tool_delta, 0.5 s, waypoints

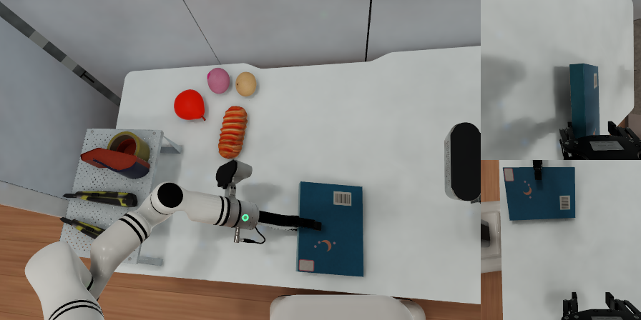R 227 718 166, -6 99 11, 14 -10 98, 48. L -75 854 113, 73 67 -9, 67 -74 -7, 61. Camera 919, -24 92 30, 97 26 0

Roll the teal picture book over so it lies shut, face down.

R504510500498501484499 L499476509496503499502
